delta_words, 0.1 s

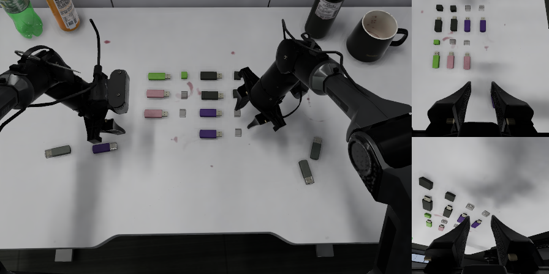R 106 802 371, -31 95 -8, 51 9 -86, 42. L -166 786 348, 42 91 0, 1 0 -100, 41. Camera 852, 2 93 37, 100 -2 0

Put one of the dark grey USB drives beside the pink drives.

R right 28 up 8 near 6 tipaway 2 ccw 9 tipright 2 open 1 L right 1 down 1 near 2 tipaway 0 open 1
